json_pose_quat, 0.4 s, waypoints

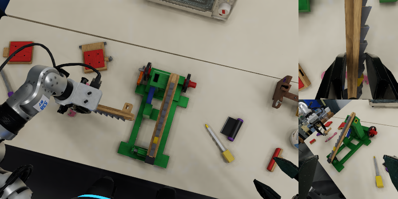R 205 -273 219, 52 81 -25, 67 -58 -46, 81. L 279 151 86, -5 -42 -91, -99 13 -1, 24. Camera 143 -40 808, 25 6 -97, 23 -97 0
{"right": {"position": [0.205, -0.273, 0.219], "rotation": [0.417, -0.766, -0.196, -0.448], "gripper": 0.081}, "left": {"position": [0.279, 0.151, 0.086], "rotation": [0.159, 0.646, -0.733, 0.143], "gripper": 0.024}}

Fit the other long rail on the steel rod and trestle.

{"right": {"gripper": 0.082}, "left": {"position": [0.303, 0.098, 0.105], "rotation": [0.318, 0.705, -0.590, 0.233], "gripper": 0.000}}
